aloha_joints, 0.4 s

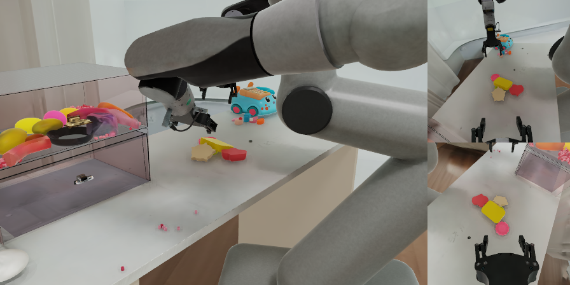R joints -27 60 -3 -111 5 -4 57, 240 -198 128, 6 69 -72, 99 4 13, 69. L joints 21 46 12 -110 0 -8 -59, 226 115 135, 7 -82 -56, -99 3 -16, 69. Camera -4 907 380, 21 -92 -33, -97 -22 0
[0.370, 0.810, 0.205, -1.913, -0.001, -0.137, -1.028, 1.00, -0.474, 1.042, -0.056, -1.937, 0.085, -0.073, 0.998, 1.00]

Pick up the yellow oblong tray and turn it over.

[0.296, 0.822, 0.281, -1.914, -0.008, -0.030, -1.043, 1.00, -0.393, 1.043, -0.127, -1.971, 0.059, 0.062, 1.030, 1.00]
